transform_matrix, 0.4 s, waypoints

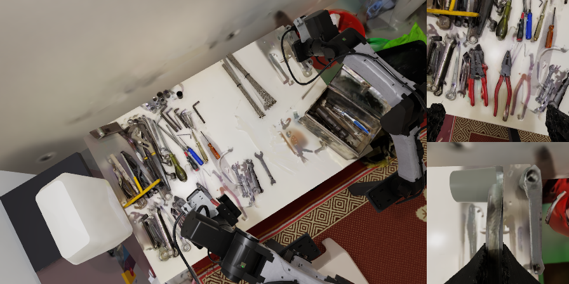R 599 -190 106, 51 -2 -86, -6 -100 0, 13. L 289 374 244, 40 8 -91, 17 -99 -1, 94. Camera 316 335 1032, 16 -10 -98, -53 -85 0
right matrix: 0.860 -0.056 0.508 0.599 -0.050 -0.998 -0.025 -0.190 0.508 -0.004 -0.861 0.106; gripper: 0.013
left matrix: 0.899 0.171 0.404 0.289 0.154 -0.985 0.075 0.374 0.411 -0.005 -0.912 0.244; gripper: 0.094

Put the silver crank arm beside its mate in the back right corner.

right matrix: 0.894 -0.017 0.447 0.598 -0.014 -1.000 -0.010 -0.198 0.447 0.002 -0.894 0.055; gripper: 0.000
